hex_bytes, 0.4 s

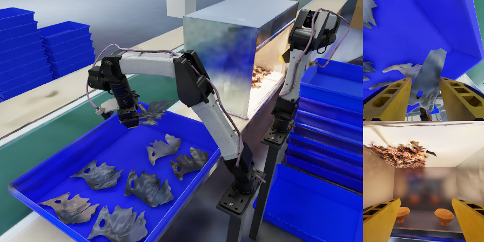R 472 456 1205, -68 55 48, -56 4 -83, 94. L -176 542 808, 12 96 26, -18 -24 95, 49. Camera 686, 0 56 83, 100 1 0

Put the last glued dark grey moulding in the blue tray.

800800800800800800000B27681A6B8B7A6649A94F
